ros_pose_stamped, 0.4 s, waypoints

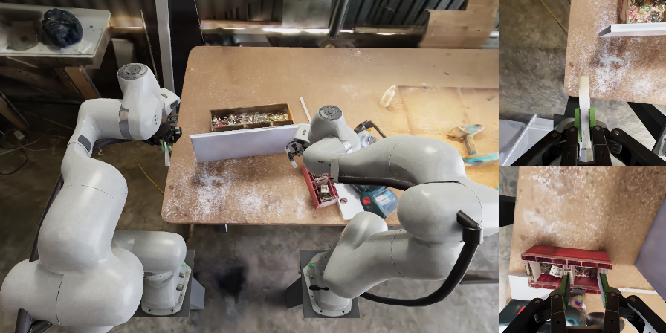R 382 -244 153, 0 -1 -100, 93 37 0, 46. L 345 277 345, 0 0 -100, 16 -99 0, 13. Camera -186 10 1229, 46 -1 -89, 1 -100 2
right_pose: {position: {x: 0.3816, y: -0.2444, z: 0.1535}, orientation: {x: 0.560, y: 0.828, z: -0.003, w: 0.002}}
right_gripper: {position: 0.0459}
left_pose: {position: {x: 0.3454, y: 0.2766, z: 0.3450}, orientation: {x: 0.997, y: 0.078, z: 0.001, w: 0.002}}
left_gripper: {position: 0.0132}

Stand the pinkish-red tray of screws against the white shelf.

right_pose: {position: {x: 0.3601, y: -0.2938, z: 0.1190}, orientation: {x: 0.539, y: 0.842, z: 0.001, w: -0.001}}
right_gripper: {position: 0.0458}
left_pose: {position: {x: 0.3454, y: 0.2765, z: 0.3450}, orientation: {x: 0.997, y: 0.078, z: 0.001, w: 0.002}}
left_gripper: {position: 0.0000}
